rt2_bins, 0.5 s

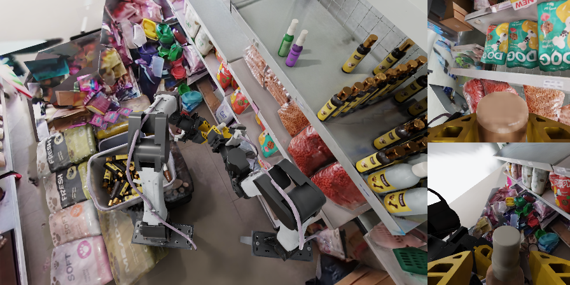R 379 45 -190, 92 39 -10, 28 -80 -52, 45. L 379 89 -253, -14 -83 -54, 98 -5 -18, 33. Camera 17 46 524, 39 2 -92, 9 -100 2

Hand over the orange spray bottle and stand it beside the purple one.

0 128 128 128 128 128 128 136 128 128 128 128 128 128 255
